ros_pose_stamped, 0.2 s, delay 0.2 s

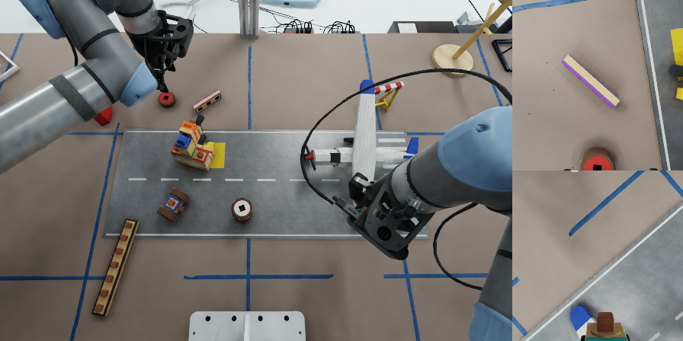R 328 -245 174, 1 -1 -100, 67 75 0, 32. L 699 210 122, -1 0 -100, -98 18 1, 69. Camera 226 -18 691, 35 -1 -94, -1 -100 1
right_pose: {position: {x: 0.3276, y: -0.2455, z: 0.1742}, orientation: {x: 0.357, y: 0.934, z: -0.001, w: 0.005}}
right_gripper: {position: 0.0318}
left_pose: {position: {x: 0.6989, y: 0.2099, z: 0.1220}, orientation: {x: 0.641, y: -0.768, z: -0.003, w: 0.002}}
left_gripper: {position: 0.0690}

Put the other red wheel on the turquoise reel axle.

right_pose: {position: {x: 0.3276, y: -0.2455, z: 0.1741}, orientation: {x: 0.357, y: 0.934, z: -0.001, w: 0.006}}
right_gripper: {position: 0.0000}
left_pose: {position: {x: 0.7175, y: 0.2631, z: 0.0610}, orientation: {x: 0.590, y: -0.808, z: 0.001, w: 0.002}}
left_gripper: {position: 0.0687}
